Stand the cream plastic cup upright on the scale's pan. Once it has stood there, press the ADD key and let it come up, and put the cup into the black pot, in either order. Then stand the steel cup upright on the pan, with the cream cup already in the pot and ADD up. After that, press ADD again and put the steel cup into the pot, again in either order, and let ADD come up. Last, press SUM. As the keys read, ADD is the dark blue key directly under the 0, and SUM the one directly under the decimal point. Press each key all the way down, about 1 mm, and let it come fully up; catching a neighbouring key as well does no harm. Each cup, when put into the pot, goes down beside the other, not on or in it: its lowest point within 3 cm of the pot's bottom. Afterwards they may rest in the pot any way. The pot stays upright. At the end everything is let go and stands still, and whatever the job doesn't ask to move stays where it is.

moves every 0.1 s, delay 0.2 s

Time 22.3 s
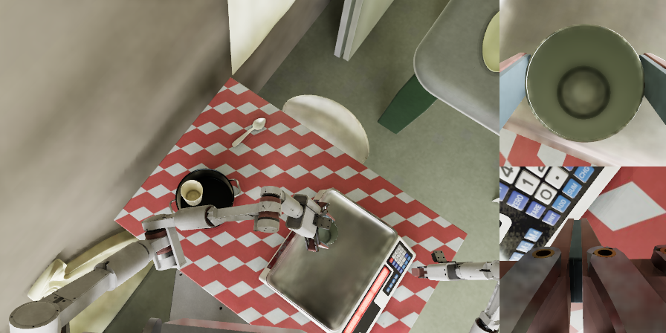C574 R615839268477597505597523507000e632815197 L551811291552584485473500404067e437792291

R496505502 L500506500
R498503501 L500503500500500500514
L500501500500500500511
L500500500500500500511
hold
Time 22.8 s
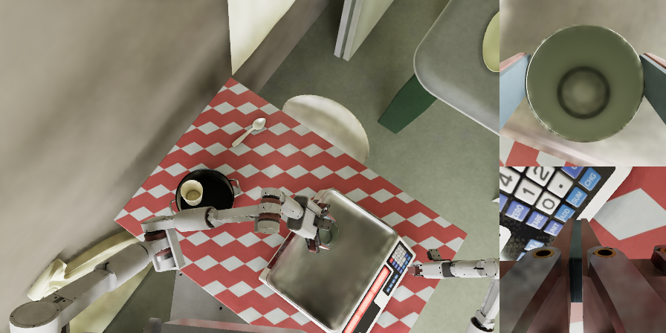C574 R614842269477597505597523507000e631816196 L551813290553584485473500404070e437793290

hold
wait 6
R497504501
R495509503
R495508502
R497505502
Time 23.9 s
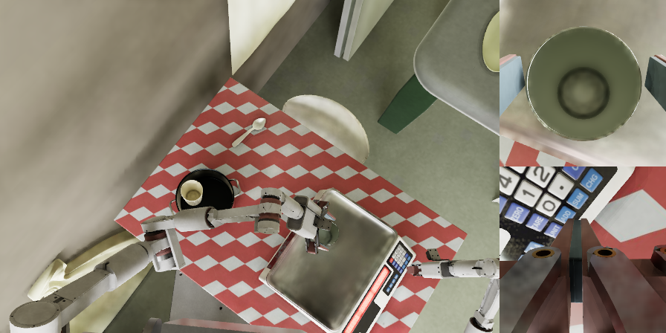C574 R613843269477597505597523507000e630816196 L551813290553584485473500404077e437793290

R499503501
hold
hold
hold
R504493497 L500500500500500500460
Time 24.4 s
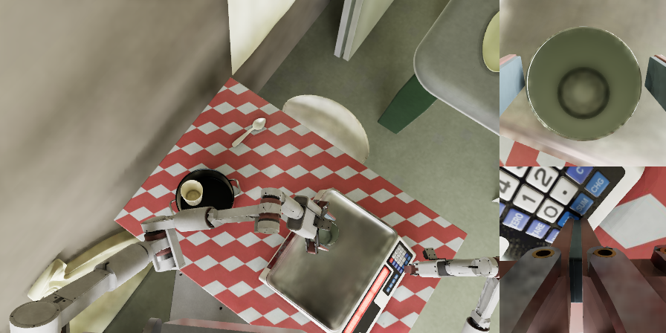C574 R612845270477597505597523508000e629817196 L551813290553584485473500404077e437793290

R509485493 L500500500500500500460
R514485500 L495487501500500500460
R517487508 L490473503500500500460
R511493506 L474475510500500499460
R504498502 L459483516500500499460
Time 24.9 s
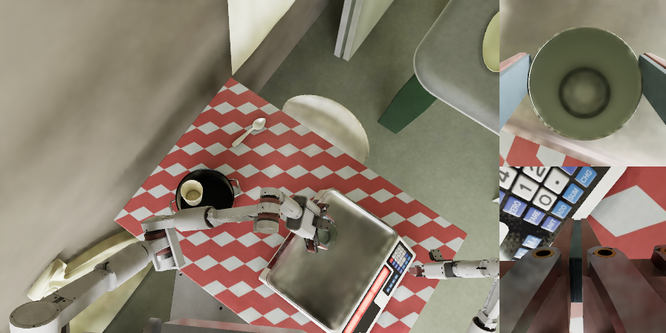C574 R616841269476597504597523507000e632816197 L550811290552584485473500404067e435793291

L452494520
L451497519
L450501518
L451503518
Re505497498 L451504519
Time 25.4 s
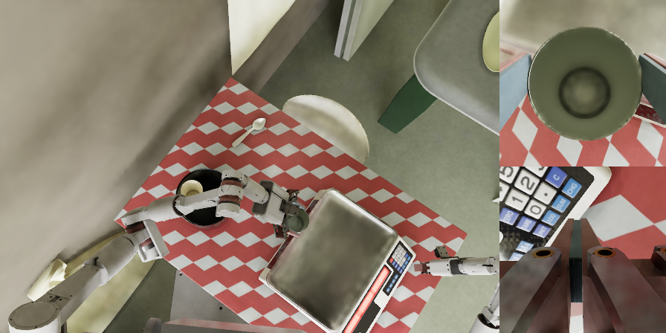C574 R618839271477597505597523507000e633815199 L528804298553584485473500404067e421794296

Re505497497 L451504519
L450504518
L450504518
L450504519
L450505519e466506492
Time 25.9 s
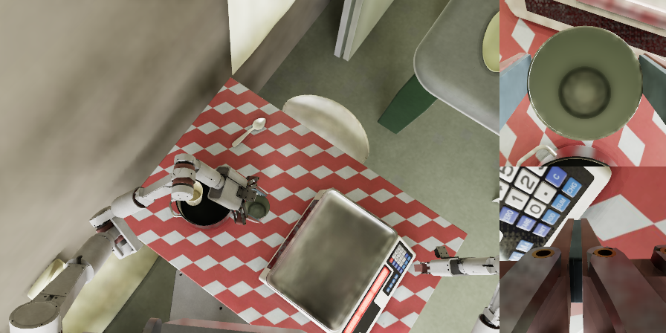C574 R618839270477597505597523507000e634814199 L502806308553584485473500404067e400798296

L451507518e469506490
L453508517
L467513513
L480518508
L491511502
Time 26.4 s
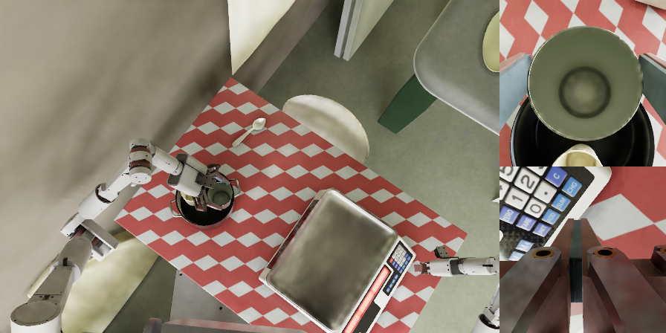C574 R618839270477597505597523507000e634814198 L477809317553584486473500404067e383800292

L497503500
hold
hold
L499513499
L498527498
L499536497
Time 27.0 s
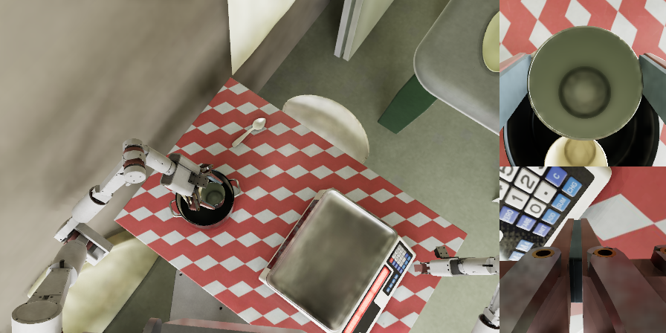C574 R618839270477597505597523507000e634814198 L474814317553583485473500404067e378802288

L500538498
L499537498
L499536498
L499528498
L499520499
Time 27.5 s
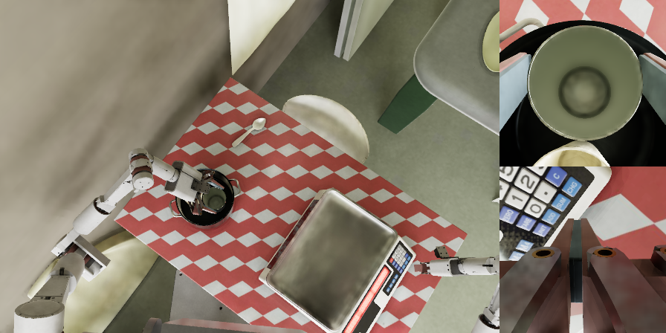C574 R618839270477597505597523507000e634814198 L474831317554583486473501404067e375809280

L500510500500501500514e504505495
L500503499500501500511e505503498
L500500499499500500510
hold
hold
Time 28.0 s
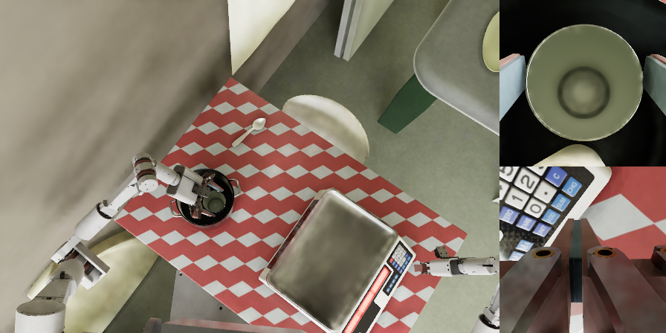C574 R618839270477597505597523507000e634814198 L473839317553584485472501404075e375811276

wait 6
R497504502 L500484500
R495508504 L500467500
R496507503 L499453502
R496506502 L496447503
R497504501 L493455505
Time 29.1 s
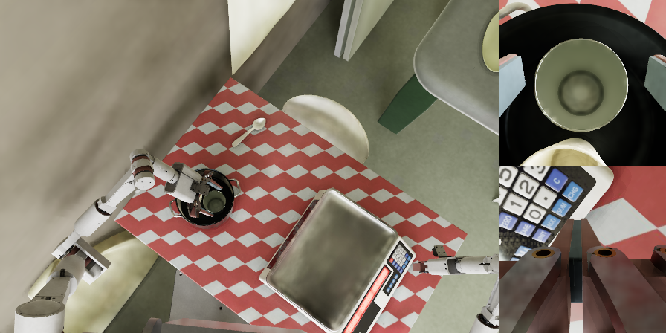C574 R617841271477597505597523507000e634814198 L472830316552584484472499404076e376809279

L490465505e505488515
L494482503e505495507
L500494502
hold
hold
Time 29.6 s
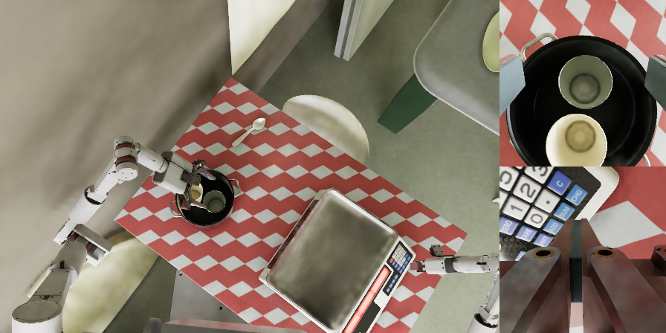C574 R616843272477597505597523507000e633815198 L469812318553584485473500404076e378803288

R498504502
R496508504
R496507503
R497504502
R498502501
hold
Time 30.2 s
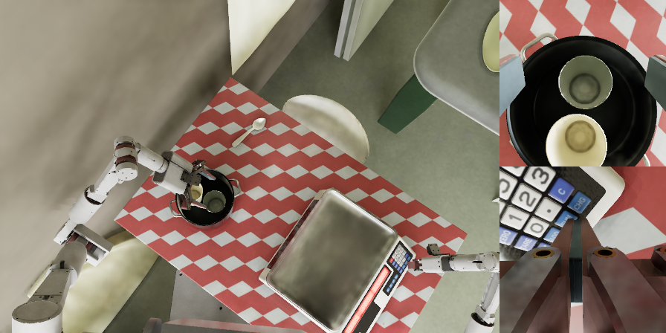C574 R615845273477597505597523507000e632815198 L469812318553584485472500404076e378803288

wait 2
R506489496500500500540
R512479492500500500540
R513473493501500499540
R510469494500500499540
R507470497500500500538
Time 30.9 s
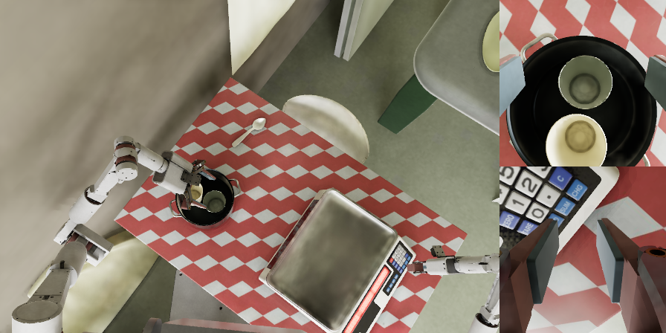C574 R617840271476597504597523507034e634814199 L469812318553584485473500404076e378803288

R505472500501500500526
R502484501501500500511
R501496502
hold
hold
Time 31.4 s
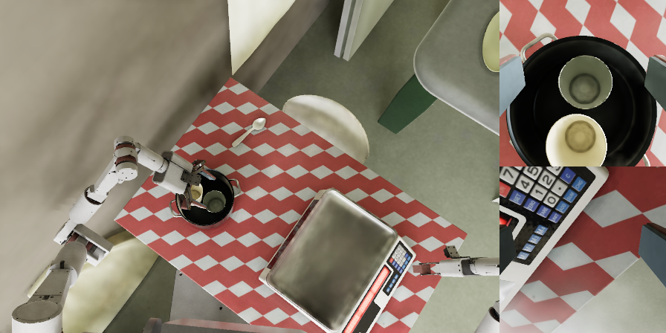C574 R619828269476597505597523508078e638812206 L469812318553584485473500404076e378803288

hold
hold
hold
hold
hold
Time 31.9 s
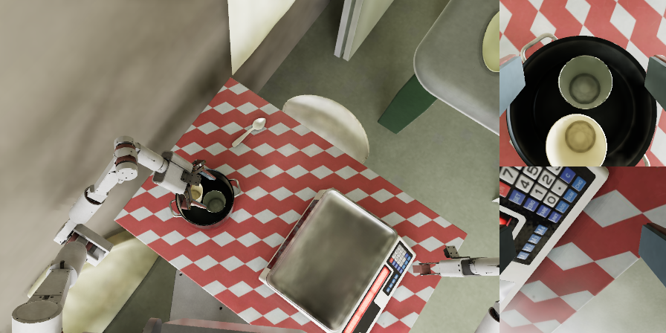C574 R619828269476597505597523508078e638812206 L469812318553584485473500404076e378803288

hold
hold
hold
hold
hold
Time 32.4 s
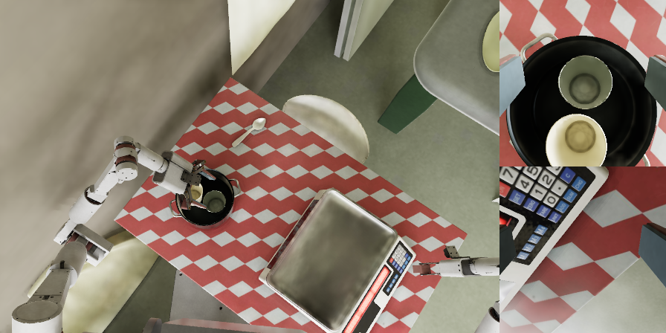C574 R619828269476597505597523508078e638812206 L469812318553584485473500404076e378803288

done
